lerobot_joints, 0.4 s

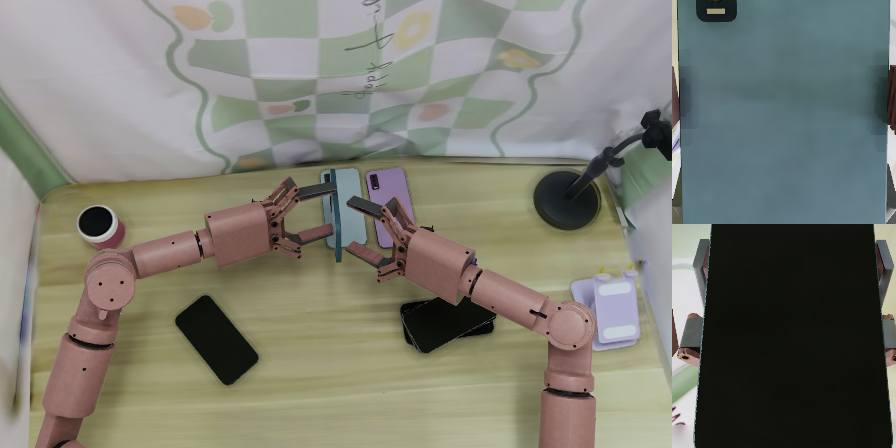R joints -88 112 104 -110 52 69 49, 457 -23 172, 52 81 -28, -49 1 -87, 79. L joints -105 -112 97 -99 -47 58 -64, 489 4 153, 35 -91 -20, 50 0 87, 72. Camera 144 -2 1015, 35 0 -94, 0 -100 0
{"right_j1.pos": -88.4, "right_j2.pos": 112.2, "right_j3.pos": 103.9, "right_j4.pos": -110.3, "right_j5.pos": 51.7, "right_j6.pos": 68.9, "right_j7.pos": 49.2, "right_grip.pos": 97, "left_j1.pos": -104.6, "left_j2.pos": -112.3, "left_j3.pos": 97.0, "left_j4.pos": -99.1, "left_j5.pos": -46.6, "left_j6.pos": 58.3, "left_j7.pos": -63.8, "left_grip.pos": 89}

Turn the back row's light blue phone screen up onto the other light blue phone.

{"right_j1.pos": -87.8, "right_j2.pos": 112.1, "right_j3.pos": 100.9, "right_j4.pos": -108.9, "right_j5.pos": 50.1, "right_j6.pos": 66.1, "right_j7.pos": 50.6, "right_grip.pos": 100, "left_j1.pos": -104.6, "left_j2.pos": -112.3, "left_j3.pos": 97.0, "left_j4.pos": -99.1, "left_j5.pos": -46.6, "left_j6.pos": 58.3, "left_j7.pos": -63.8, "left_grip.pos": 68}
